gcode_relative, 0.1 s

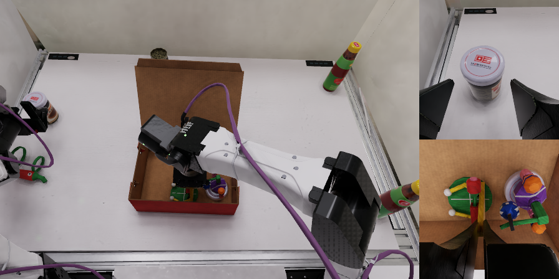R 236 22 81, 30 -3 -96, -6 -100 1, 7. L 449 484 97, 99 1 -13, 1 -100 0, 79. Camera -1 5 702, 51 -4 -86, -2 -100 4

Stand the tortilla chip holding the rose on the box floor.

T1 G91 G1 X-0.1 Y-0.5 Z-0.2 A0.0 B0.0 C0.0 S0.0
T2 G91 G1 X0.0 Y0.0 Z0.0 A0.0 B0.0 C0.0 S79.4
